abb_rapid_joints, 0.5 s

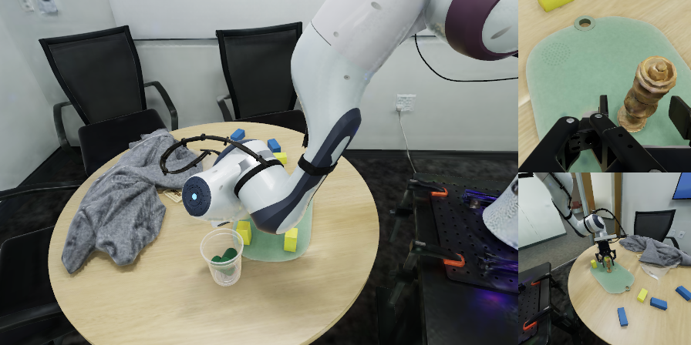R joints 22 52 -7 -97 -37 114 -32, 549 0 58, -22 -71 -66, -95 30 -1, 60. Camera 405 574 651, 23 -73 -64, -96 -27 -3
MoveAbsJ [21.7,52.0,-7.4,-96.7,-36.6,113.9,-32.1], vmax, fine, tool0;
g_MoveTo 60.2;

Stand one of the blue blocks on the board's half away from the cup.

MoveAbsJ [22.3,49.7,-7.1,-97.3,-36.6,112.0,-32.8], vmax, fine, tool0;
g_MoveTo 59.5;
